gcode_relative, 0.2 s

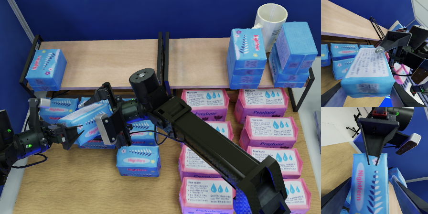R 385 231 204, -12 95 -28, 59 29 76, 88. L 369 269 203, 62 -67 -41, -40 -71 58, 72. Camera 5 -5 859, 54 8 -83, 5 -100 -6

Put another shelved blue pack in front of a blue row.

T1 G91 G1 X-0.2 Y0.5 Z-0.3 A0.0 B0.5 C0.2 S46.3
T2 G91 G1 X-0.2 Y0.0 Z0.5 A0.0 B-0.2 C0.1 S30.8
